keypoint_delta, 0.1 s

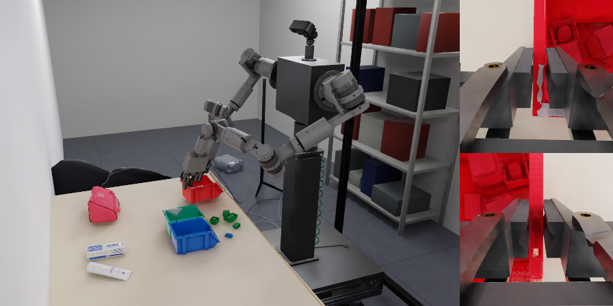R -156 807 1854, -36 90 -23, -49 2 87, 10. L -195 799 1749, -30 89 35, 87 10 49, 10. Camera 896, 0 34 94, 100 0 0

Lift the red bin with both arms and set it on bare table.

R500503500495500509505500491 L500504500491499495509501505
